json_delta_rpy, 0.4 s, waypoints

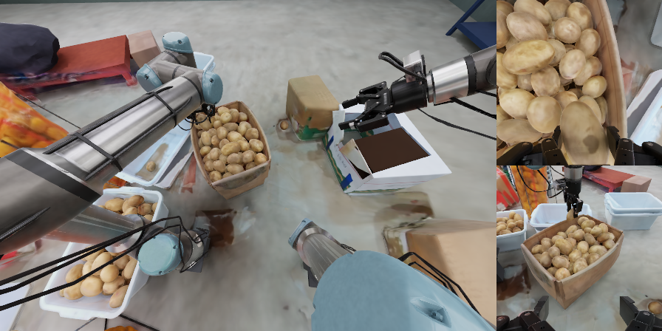R 435 -232 598, 19 68 -71, 96 -28 0, 87. L 545 287 426, -3 6 -100, -30 95 7, 58. Camera 74 9 941, 44 7 -89, 9 -99 -4

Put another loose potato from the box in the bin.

{"right": {"position": {"x": 0.0, "y": 0.1, "z": 0.0}, "rotation": {"roll": 0.1, "pitch": 0.1, "yaw": 0.0}, "grip": 0.99}, "left": {"position": {"x": 7.9, "y": 194.7, "z": -9.2}, "rotation": {"roll": -1.6, "pitch": -0.3, "yaw": -14.5}, "grip": 0.20}}
